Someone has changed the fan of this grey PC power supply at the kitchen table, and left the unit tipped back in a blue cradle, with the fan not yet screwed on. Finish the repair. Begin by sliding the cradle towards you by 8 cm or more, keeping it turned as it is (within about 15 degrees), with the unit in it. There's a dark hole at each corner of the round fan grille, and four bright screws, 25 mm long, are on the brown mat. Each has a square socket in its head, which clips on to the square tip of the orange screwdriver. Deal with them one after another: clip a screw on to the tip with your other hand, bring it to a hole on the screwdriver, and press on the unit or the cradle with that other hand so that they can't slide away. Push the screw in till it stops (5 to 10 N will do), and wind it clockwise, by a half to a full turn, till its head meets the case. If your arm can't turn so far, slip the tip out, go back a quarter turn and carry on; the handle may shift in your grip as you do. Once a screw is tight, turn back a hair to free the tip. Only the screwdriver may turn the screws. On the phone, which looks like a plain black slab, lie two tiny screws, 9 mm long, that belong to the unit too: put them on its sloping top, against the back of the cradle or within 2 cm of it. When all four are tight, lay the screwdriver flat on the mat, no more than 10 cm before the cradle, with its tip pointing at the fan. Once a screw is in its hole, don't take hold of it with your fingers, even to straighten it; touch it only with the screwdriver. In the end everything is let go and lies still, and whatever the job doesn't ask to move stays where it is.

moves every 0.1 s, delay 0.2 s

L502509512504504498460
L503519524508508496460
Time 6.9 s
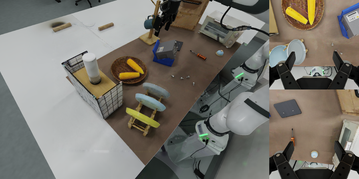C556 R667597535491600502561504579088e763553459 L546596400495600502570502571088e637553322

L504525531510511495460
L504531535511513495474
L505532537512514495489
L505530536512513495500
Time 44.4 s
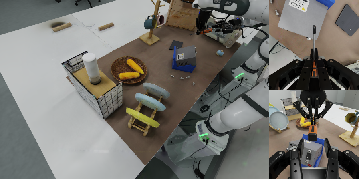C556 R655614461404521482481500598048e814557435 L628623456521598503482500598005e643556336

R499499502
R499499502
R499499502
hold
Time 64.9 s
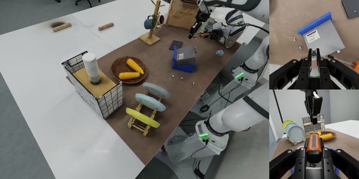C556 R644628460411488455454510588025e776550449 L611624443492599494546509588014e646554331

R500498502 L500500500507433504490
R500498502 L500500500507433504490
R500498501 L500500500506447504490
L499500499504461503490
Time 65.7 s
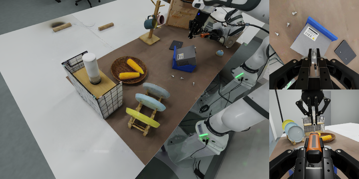C556 R644627460412487454453508588025e775550449 L611624444492600494459502591014e646554331

L500500499501497501490
L500500499501497501490
hold
hold
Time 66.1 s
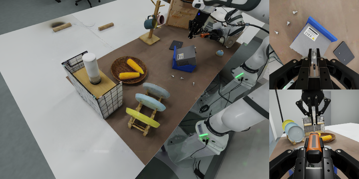C556 R644627460412487454453508588025e775550449 L611624444492600494456501590014e646554331

hold
hold
hold
L504500501502500499490
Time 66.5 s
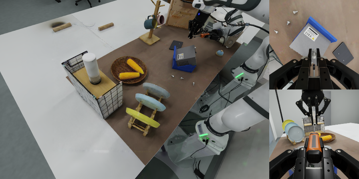C556 R644627460412487454453508588025e775550449 L611624444491599495455501589014e646554330

L507501503503500498490
L508502503503500498490
L510503504503500496490
L512503504503500495490
L512503504503500495490
L511503504503500496490
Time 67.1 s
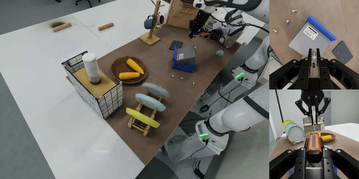C556 R644627460412487454453508588025e775550449 L613624445492600496455500589014e646554330

L510502504503500496490
L508502503502500497490
L507502502502500497490
L506502501
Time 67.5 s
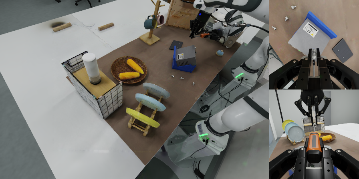C556 R644627460412487454453508588025e775550449 L614624445494600497455500590014e646554330

L505502501
L505501501
L505501501
L503501500
hold
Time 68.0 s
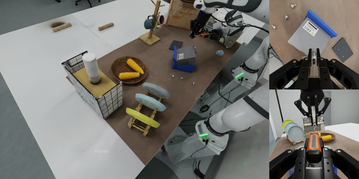C556 R644627460412487454453508588025e775550449 L615624446496600498455500589014e646554330

hold
hold
hold
hold
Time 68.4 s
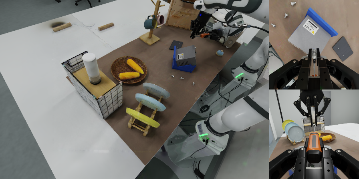C556 R644627460412487454453508588025e775550449 L616625446497600499455499589014e647553329

hold
L500500501
hold
L501500502
L502500502
L502500502
L503500503
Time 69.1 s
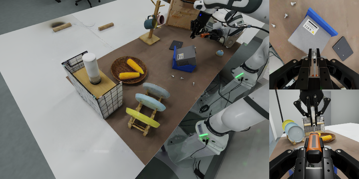C556 R644627460412487454453508588025e775550449 L616625446497600499455499589014e647553329

L503500503
L504500503
L505500504
L505500504
L505500504
L505500504
L505501504
L506501505
L506501506
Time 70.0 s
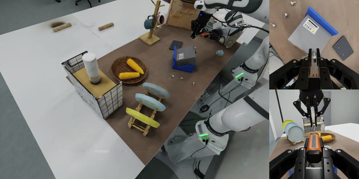C556 R644627460412487454453508588025e775550449 L617625446497600499456499590014e647553329

L508501506
L509502507
L510502507
L509502506
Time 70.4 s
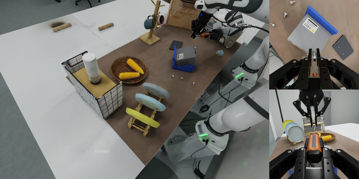C556 R645627460412487454453508588025e776550449 L618624446496600500456499590014e647553329

L508502506
L507502505
L506502505
L505502504
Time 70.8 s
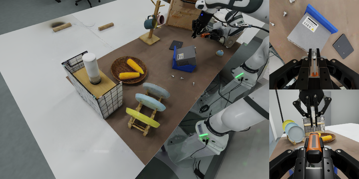C556 R645627460412487454453507588025e776550449 L619624447496600500457499590014e647553329

L505502504
L504502504
L503501504
R498500501 L502500503
R498499501 L502499503
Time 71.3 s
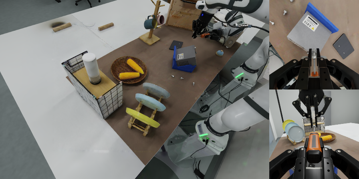C556 R645627460412487454453508588025e776550449 L620625447497600500456499590014e647554330

L502499502
L502499501
R498499499 L502499500
R498499499 L502499500
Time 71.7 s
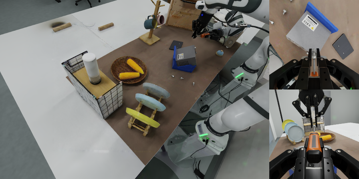C556 R645627461412487455454508588025e776550449 L620625448497600499455499589014e647554330

R498499499
R498499499
R498499499
R498499499
